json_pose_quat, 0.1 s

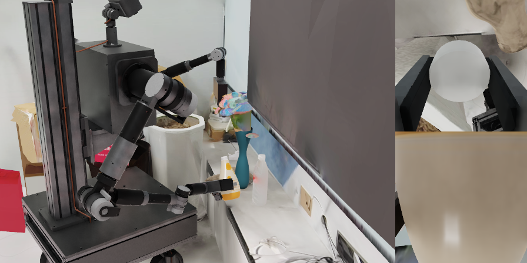R 339 -267 131, 91 26 -31, -37 85 -38, 61. L 587 97 296, 0 0 -100, -50 -87 1, 31. Camera -706 -1507 952, 55 76 -34, 81 -59 0
{"right": {"position": [0.339, -0.267, 0.131], "rotation": [0.587, -0.274, 0.761, -0.037], "gripper": 0.061}, "left": {"position": [0.587, 0.097, 0.296], "rotation": [0.003, 0.966, -0.259, -0.001], "gripper": 0.031}}

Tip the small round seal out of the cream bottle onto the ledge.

{"right": {"position": [0.380, -0.317, 0.103], "rotation": [0.608, -0.229, 0.760, -0.028], "gripper": 0.020}, "left": {"gripper": 0.000}}
